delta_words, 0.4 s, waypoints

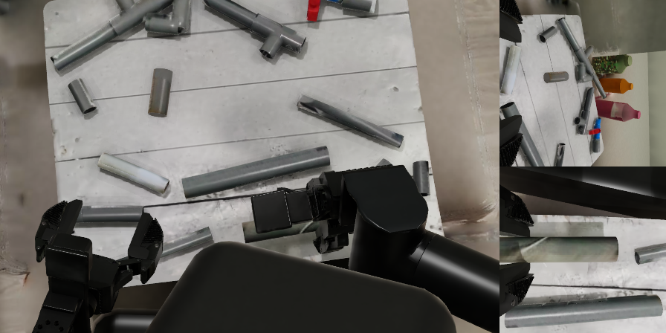R 102 1238 144, -14 99 -3, -17 0 99, 30. L -181 1101 151, 16 58 80, 98 -1 -19, 82. Camera 1308, 0 98 18, 100 0 0

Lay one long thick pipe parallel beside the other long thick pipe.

R left 30 down 41 away 8 ccw 4 close 10
